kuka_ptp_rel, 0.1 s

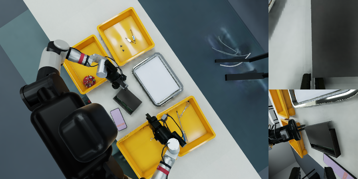R joints -32 -60 28 -87 -119 66 -85, 279 -169 153, -11 83 -55, -22 -56 -80, 29. L joints -33 54 -52 -97 69 29 137, 261 99 19, 15 -61 -78, -97 -23 0, 2. Camera 287 -6 1221, 2 3 -100, 83 -56 0

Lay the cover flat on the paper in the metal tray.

R: GRIP(30.0)
L: PTP_REL {A1 0.01, A2 0.03, A3 0.11, A4 -0.18, A5 -0.07, A6 0.05, A7 -0.08}
L: GRIP(0.0)
